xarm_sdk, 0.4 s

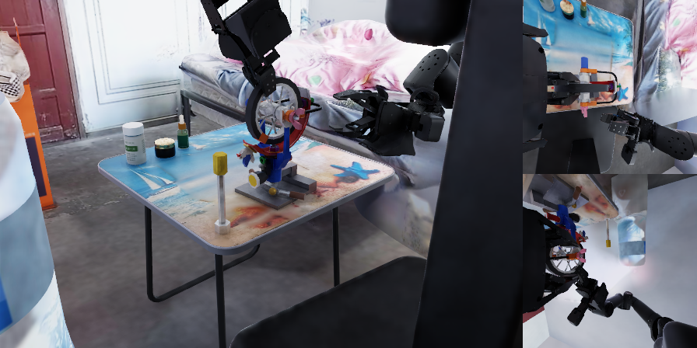R 228 -59 196, 39 91 15, -1 -15 99, 55. L 340 37 247, -2 -45 -89, -100 2 1, 18. Camera -349 657 461, 69 -61 -40, -66 -75 0
right.set_servo_cartesian([228.1, -58.9, 196.3, 81.6, -2.7, 157.3])
right.set_gripper_position(446)
left.set_servo_cartesian([340.3, 37.0, 246.9, 179.6, -26.8, -91.1])
left.set_gripper_position(146)

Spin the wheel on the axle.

right.set_gripper_position(454)
left.set_servo_cartesian([339.8, 12.7, 253.6, 179.7, -20.3, -91.9])
left.set_gripper_position(112)
